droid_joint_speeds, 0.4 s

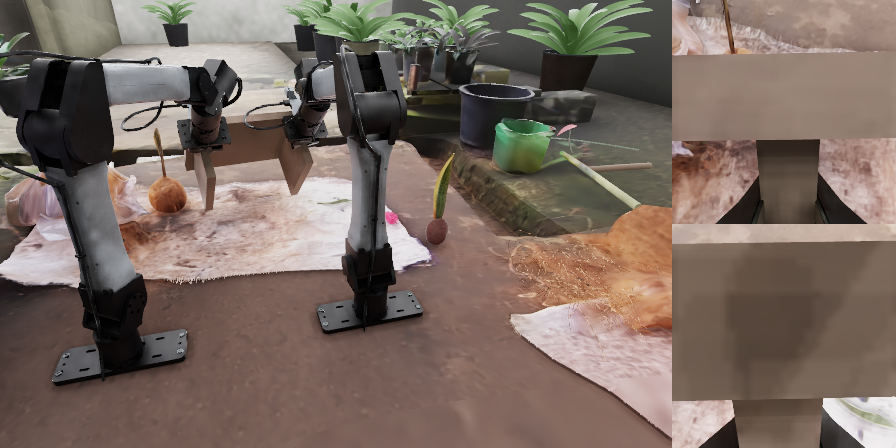R joints 5 93 78 -31 -6 -4, 450 -163 197, 68 17 -71, 21 -98 -3, 20. L joints -33 93 84 -46 -32 -34, 391 69 220, 70 18 -69, 21 -98 -3, 20. Camera -542 -11 529, 84 -22 -50, -25 -97 0

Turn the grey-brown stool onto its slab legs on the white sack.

[-0.01, -0.08, -0.44, 0.61, -0.04, 0.04, 1.00, -0.04, -0.11, -0.43, 0.56, -0.16, 0.14, 1.00]
